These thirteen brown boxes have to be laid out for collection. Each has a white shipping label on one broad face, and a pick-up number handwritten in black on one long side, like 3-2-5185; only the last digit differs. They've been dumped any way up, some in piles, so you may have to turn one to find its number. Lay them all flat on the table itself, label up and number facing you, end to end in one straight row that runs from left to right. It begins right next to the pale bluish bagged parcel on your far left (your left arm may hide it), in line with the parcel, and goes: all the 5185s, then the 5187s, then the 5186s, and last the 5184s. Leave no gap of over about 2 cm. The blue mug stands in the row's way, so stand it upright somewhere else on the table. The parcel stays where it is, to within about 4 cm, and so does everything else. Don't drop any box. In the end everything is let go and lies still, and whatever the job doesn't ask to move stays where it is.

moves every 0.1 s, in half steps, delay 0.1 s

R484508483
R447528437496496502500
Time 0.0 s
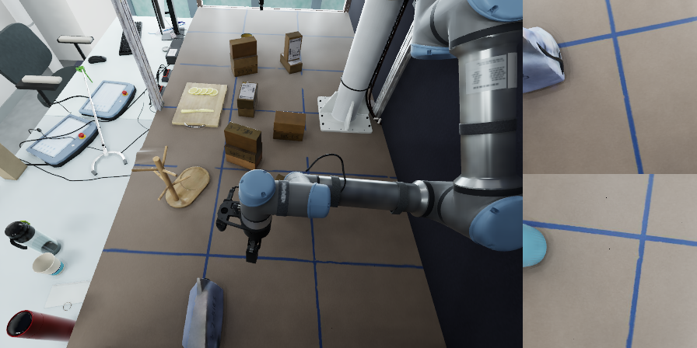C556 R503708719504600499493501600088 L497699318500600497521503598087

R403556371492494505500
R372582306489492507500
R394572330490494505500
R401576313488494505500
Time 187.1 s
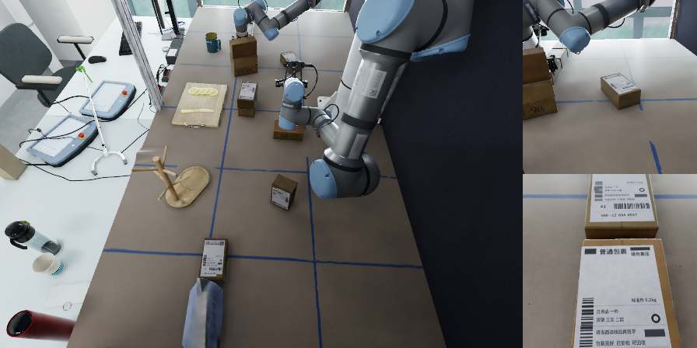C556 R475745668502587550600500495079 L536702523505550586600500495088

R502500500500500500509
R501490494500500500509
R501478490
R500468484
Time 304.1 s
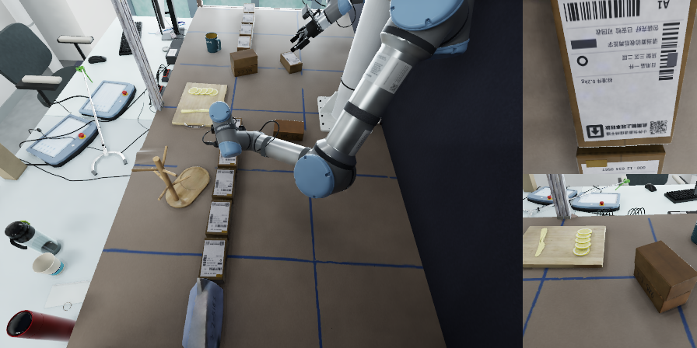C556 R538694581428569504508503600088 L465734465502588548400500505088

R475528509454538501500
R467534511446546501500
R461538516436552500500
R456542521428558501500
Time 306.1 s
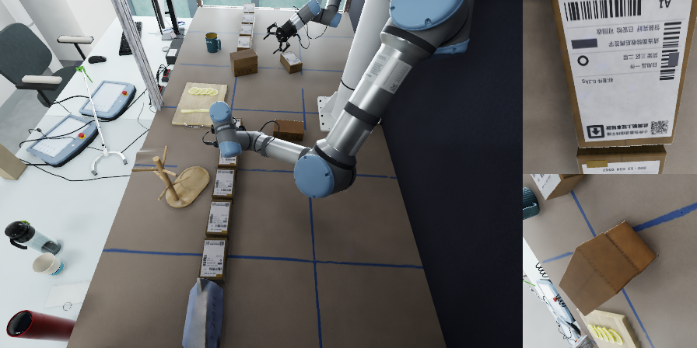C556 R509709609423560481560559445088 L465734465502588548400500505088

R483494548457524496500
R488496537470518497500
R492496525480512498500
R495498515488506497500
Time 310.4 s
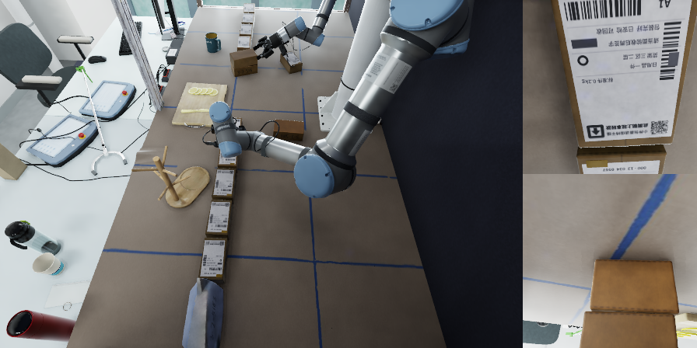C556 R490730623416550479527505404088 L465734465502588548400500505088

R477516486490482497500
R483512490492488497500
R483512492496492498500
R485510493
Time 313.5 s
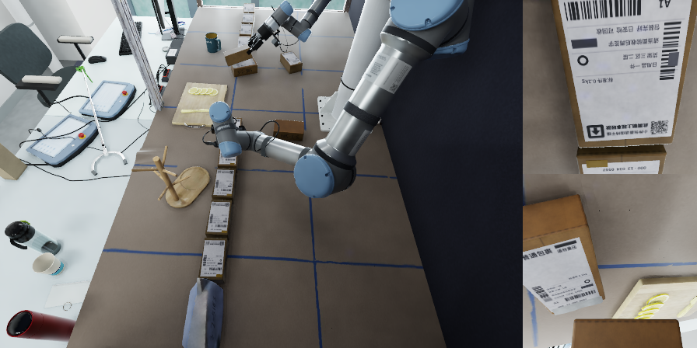C556 R479714604429563467518471406079 L465734465502588548400500505088

R490328404444550425490
R506332423449546431490
R516352442458542442490
R518384460470532457490
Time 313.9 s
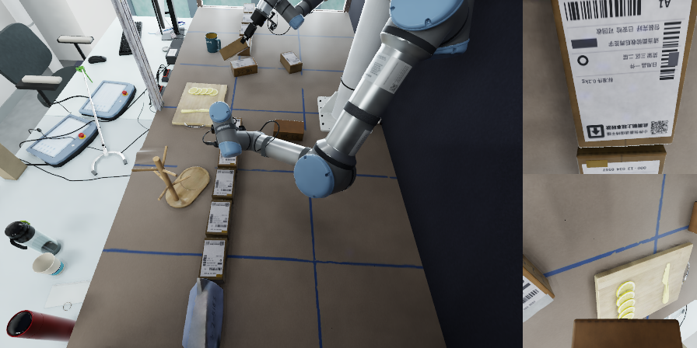C556 R477692591445575463483447417079 L465734465502588548400500505088

R514424475481522472490
R509454485488512483490
R505476491493506491490
R501488494498502496490
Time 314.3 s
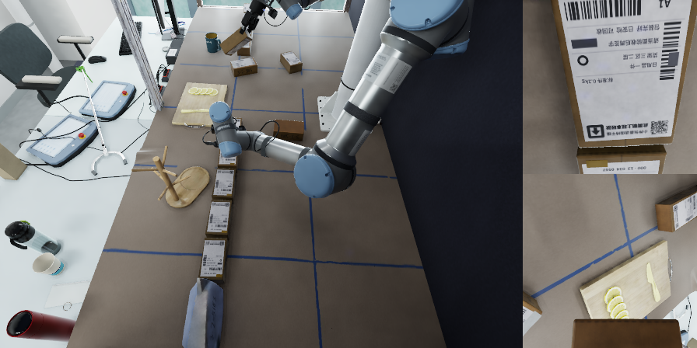C556 R478683588451578461470443424079 L465734465502588548400500505088

R500494496
R500496496
hold
hold
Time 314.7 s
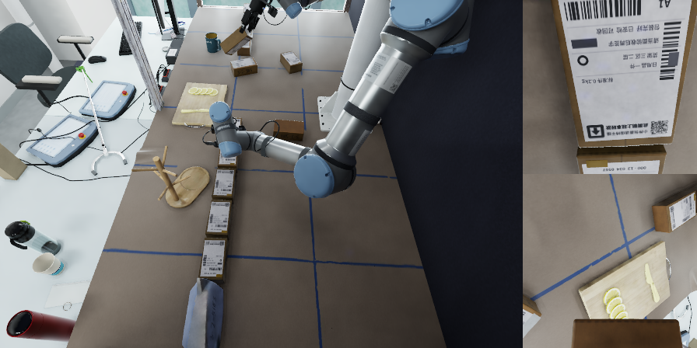C556 R479683588452578461469443424079 L465734465502588548400500505088

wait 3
R498514496500500496490
R494546481500500484490
R490590459503502466490
R489632433504504443490
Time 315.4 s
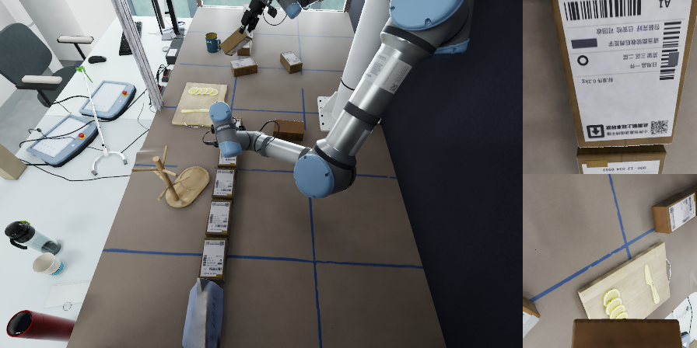C556 R478685586454580461467444424079 L465734465502588548400500505088

R492662404504506423490
R498672378505510407490
R508660357504514395490
R516630342503518391490
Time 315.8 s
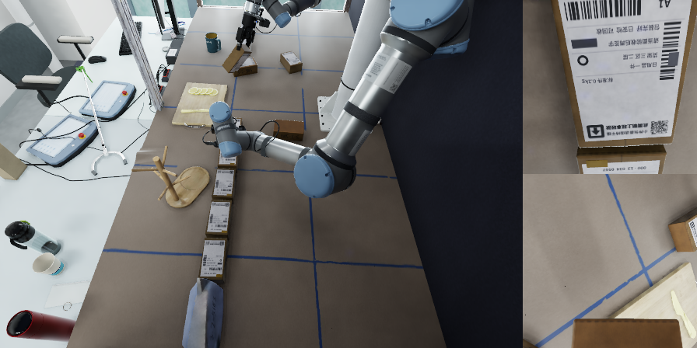C556 R477705574481591464449459424079 L465734465502588548400500505088

R522594335501522391490
R524556339502524399490
R522526355502522415490
R519508386500518436490
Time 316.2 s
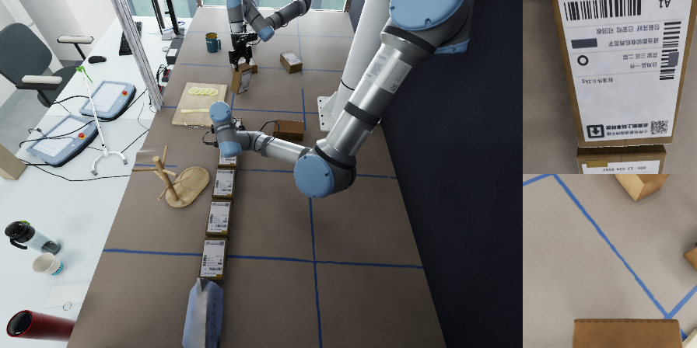C556 R479716555519592465431487429079 L465734465502588548400500505088

R512500422500512458490
R510498455500508476490
R506500475501504486490
R505500487501502494490
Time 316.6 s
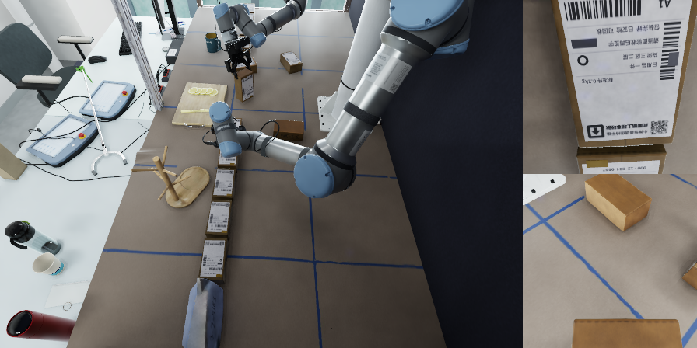C556 R480716547532587463426499433079 L465734465502588548400500505088

R503502494
R502502498
hold
hold
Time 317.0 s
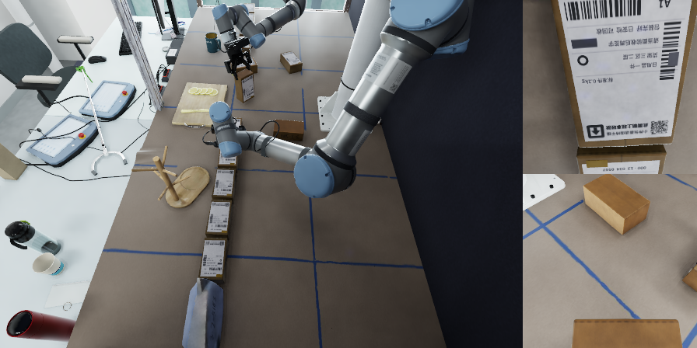C556 R480716546533587463426500433079 L465734465502588548400500505088

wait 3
R500512500
R500524500
R500530500
R500534500
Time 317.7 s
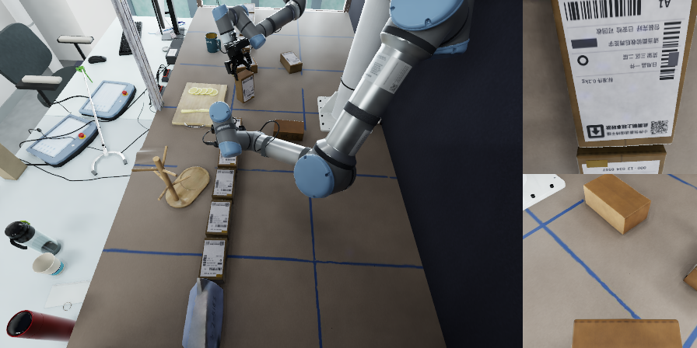C556 R481718546533587463426500433079 L465734465502588548400500505088

R500536502
R500532502
R500526502
R500520502
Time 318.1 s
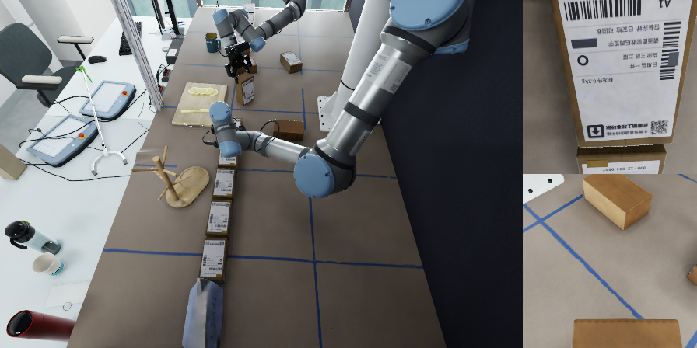C556 R481721546533587463426500433079 L465734465502588548400500505088

R500512502
R498508502500502500514
R498504502500502500509
R498502502500500500509
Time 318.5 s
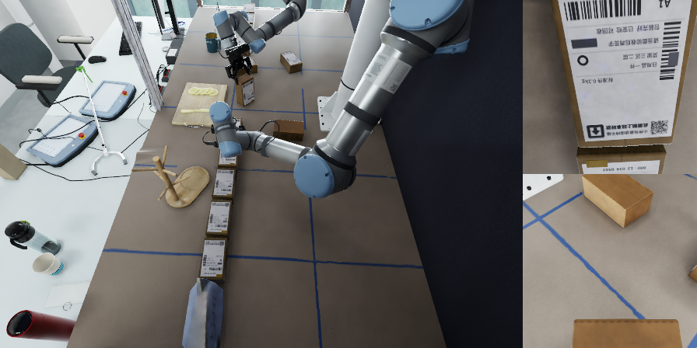C556 R481723546533587463426500433079 L465734465502588548400500505088

R498500502500500500509
R496494504511500509509
R495488507522500520500
R495482509531500529500
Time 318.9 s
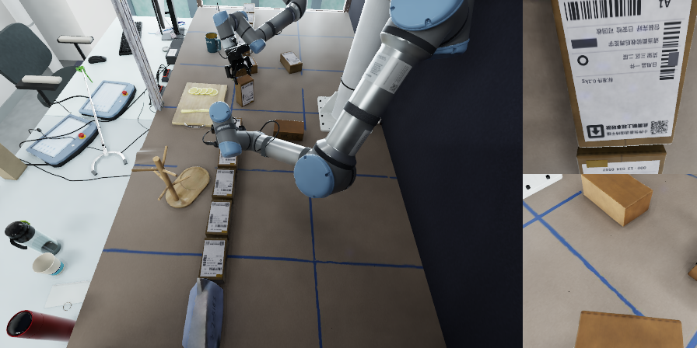C556 R480723546531588465426500433088 L465734465502588548400500505088

R495478509538500534500
R497472506542500538500
R500468504544500540500
R502462498546500542500
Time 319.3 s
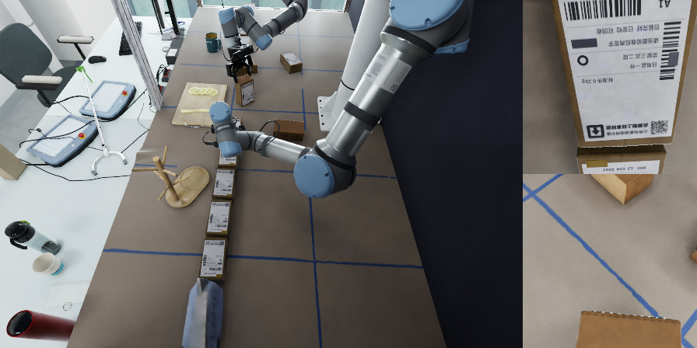C556 R479721547518596480425500433088 L465734465502588548400500505088

R504458496546498542500
R507460491546498542500
R509462489546498542500
R513464485544498542500
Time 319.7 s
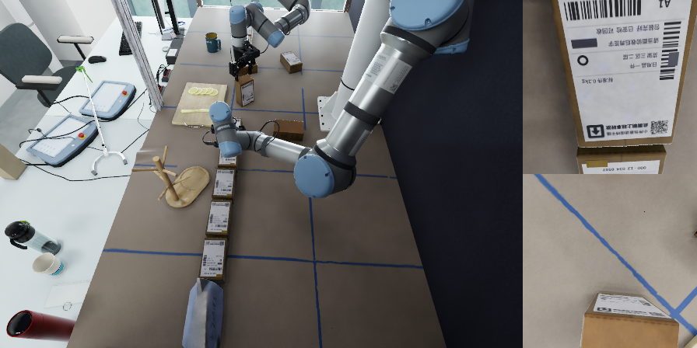C556 R480717547501600500426501433088 L465734465502588548400500505088

R514464482544500542500
R516470480542500540500
R516474480540500536500
R514480480533500533500
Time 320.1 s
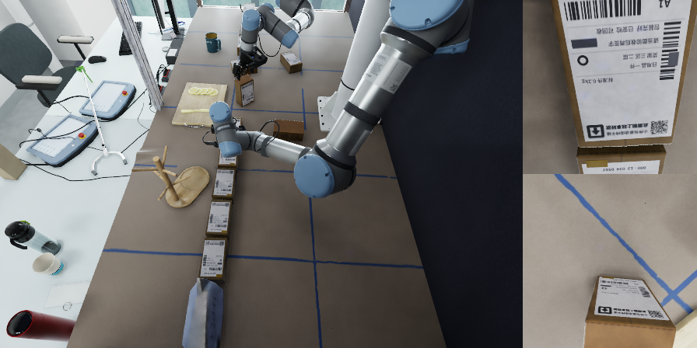C556 R481714545486598516425501433088 L465734465502588548400500505088

R514484480531498529500
R512486483527498527500
R512488483526498523500
R511490485522500522500
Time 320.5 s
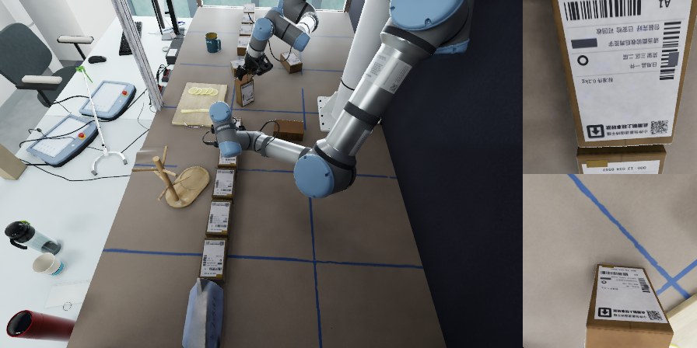C556 R483712543474592529426500433088 L465734465502588548400500505088

R511494487522500520500
R509496487520500518500
R509498489518500516500
R507498489516500515500
